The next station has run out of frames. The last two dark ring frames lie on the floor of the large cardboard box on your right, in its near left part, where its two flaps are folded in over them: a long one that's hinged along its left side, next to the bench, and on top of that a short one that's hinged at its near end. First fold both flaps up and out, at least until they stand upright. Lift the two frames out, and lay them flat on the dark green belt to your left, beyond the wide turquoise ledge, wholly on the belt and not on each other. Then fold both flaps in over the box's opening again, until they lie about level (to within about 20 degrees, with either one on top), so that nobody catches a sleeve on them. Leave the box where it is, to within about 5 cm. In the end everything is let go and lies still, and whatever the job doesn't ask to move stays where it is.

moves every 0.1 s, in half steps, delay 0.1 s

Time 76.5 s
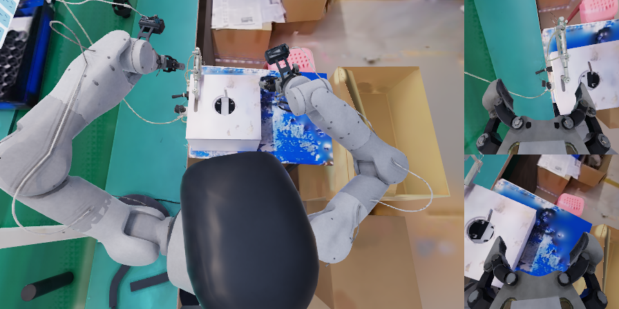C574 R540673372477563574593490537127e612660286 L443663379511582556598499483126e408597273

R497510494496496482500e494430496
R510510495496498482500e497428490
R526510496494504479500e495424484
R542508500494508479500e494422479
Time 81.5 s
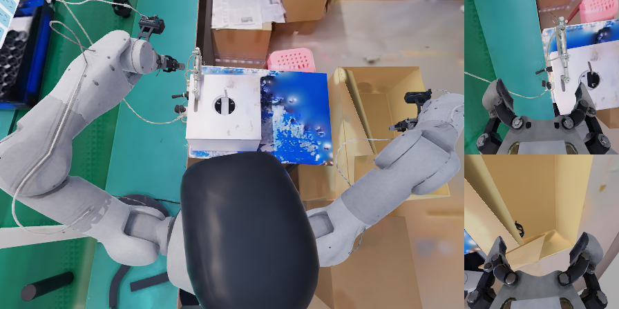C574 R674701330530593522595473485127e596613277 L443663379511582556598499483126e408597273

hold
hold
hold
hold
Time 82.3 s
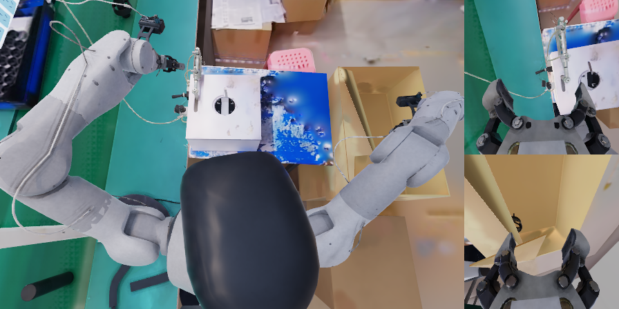C574 R674708329526596509597474496089e598620282 L443663379511582556598499483126e408597273

R499566492467486507460
R499566488467486507460
R500568478468490503460
R503568470468496499462
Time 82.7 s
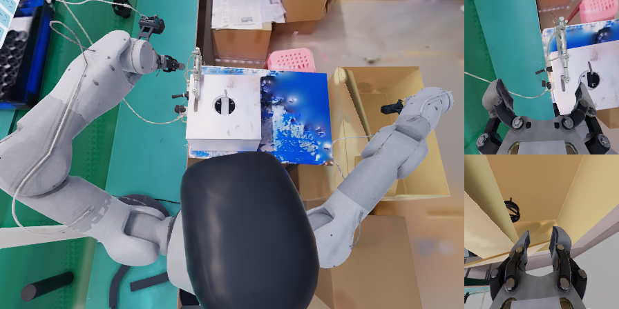C574 R674722325521596484597481512024e603636289 L443663379511582556598499483126e408597273

R500546478480498500477e516550505
R502538478486500499495e514532499
R498540472486500501500
R499522470490500501500
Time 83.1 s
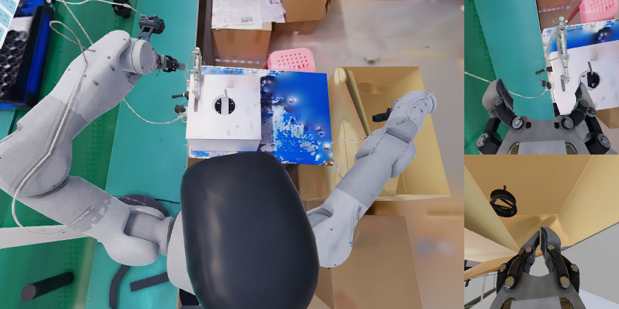C574 R674730321522594472597482516000e604644291 L443663379511582556598499483126e408597273

R500494472
R502464480
R500448482
R502442482
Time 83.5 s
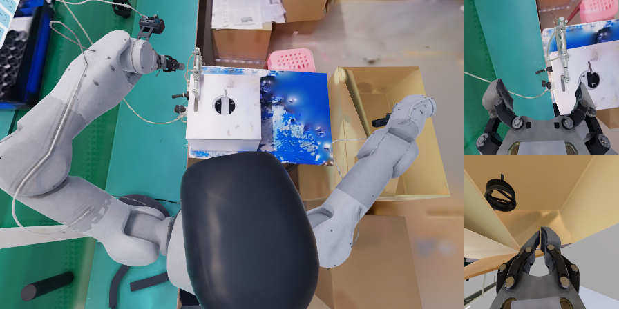C574 R674726315522593469597482516000e604640289 L443663379511582556598499483126e408597273

R502444480
R498442472e503438466
R497438464502502498500e502432458
R490438453504504498500
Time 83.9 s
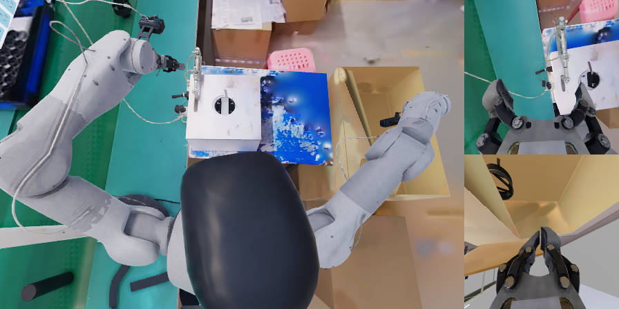C574 R674716310523592469597482516000e603630285 L443663379511582556598499483126e408597273

R493438439504506496500
R494448433504506496500
R494460431502506496500
R495472445
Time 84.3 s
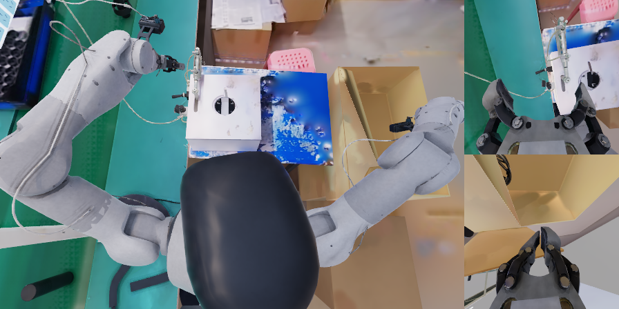C574 R673705298524592470597478513000e600616276 L443663379511582556598499483126e408597273

R497476444502504496500e496462453
R495478435502504496500e492458447
R493482445502506498500
R497488444502506496500
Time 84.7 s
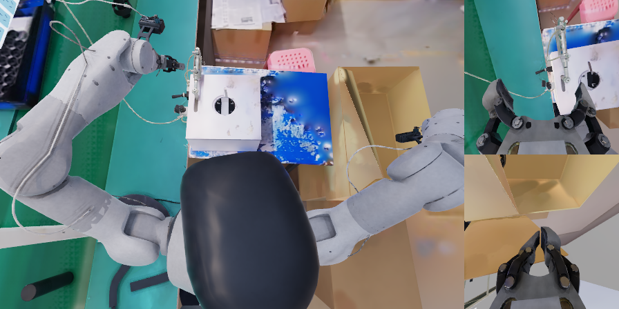C574 R672700286526592470597476510000e598607268 L443663379511582556598499483126e408597273

R502490432502504496500
R499494438
R499500440502506498500
R500506434502506496500
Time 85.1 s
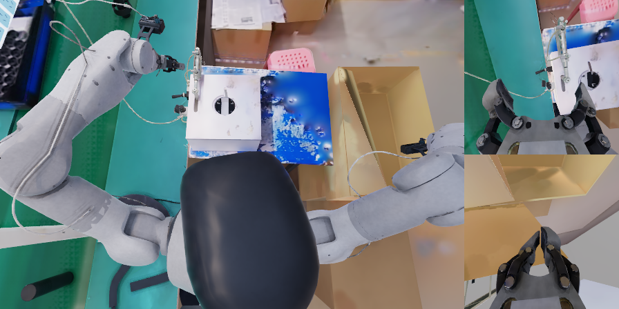C574 R673698273528591471596473507000e595602260 L443663379511582556598499483126e408597273

R499508440502504496500
R499514442502504496500
R500520434502506496500
R499520440500506498500
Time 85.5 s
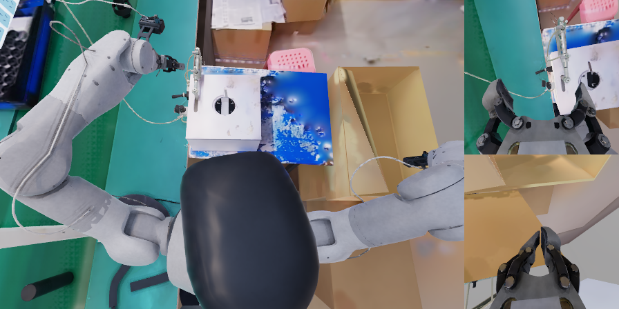C574 R673700262530591471595470504000e594600256 L443663379511582556598499483126e408597273

R497486492
R499456538
R505438561
R505436561
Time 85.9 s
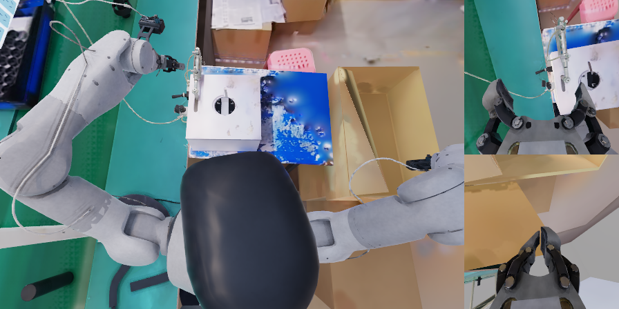C574 R672696262529591470595470502000e593599255 L443663379511582556598499483126e408597273

R503462536
R505488514
hold
hold
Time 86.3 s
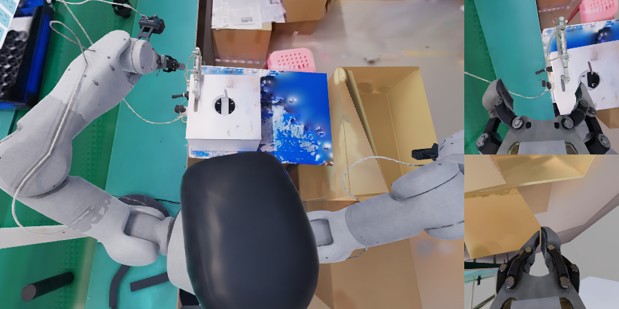C574 R673690268530591471595469502000e591599257 L443663379511582556598499483126e408597273

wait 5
R499514516508514505500
R497526534513526509500
R503530540513530509500
R505530541515530509500
R505532541515530509500
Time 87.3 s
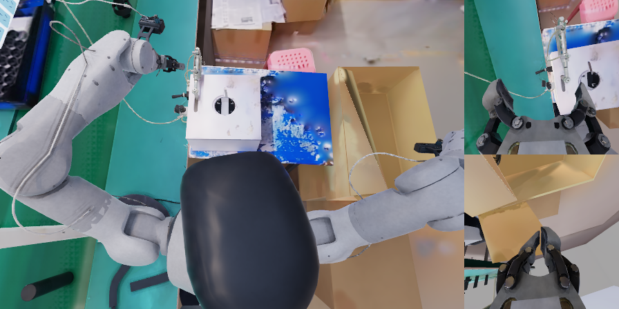C574 R672696275517596476595478479000e598604260 L443663379511582556598499483126e408597273

R505532541513532511500
R505530541513530511500
R507530541515530509500
R504530543515532509500
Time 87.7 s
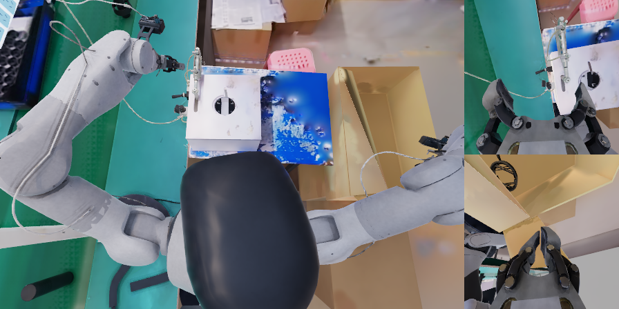C574 R672702283505598483590488458000e605610262 L443663379511582556598499483126e408597273

R502532542515532509500
R502532542515530509500
R503532540515530511500
R503532540515530511500
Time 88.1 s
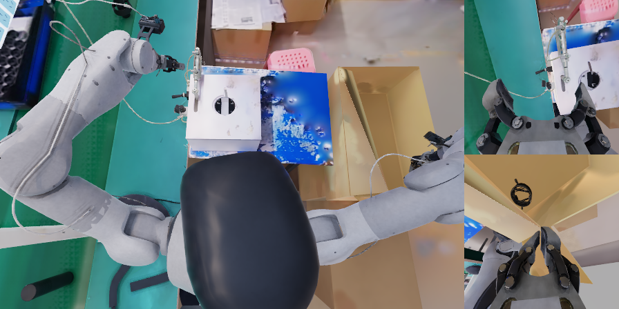C574 R671710293493600496576502435000e613619262 L443663379511582556598499483126e408597273

R503530540515532509500
R502530542515532509500
R501532540513530511500
R501532540513530511500
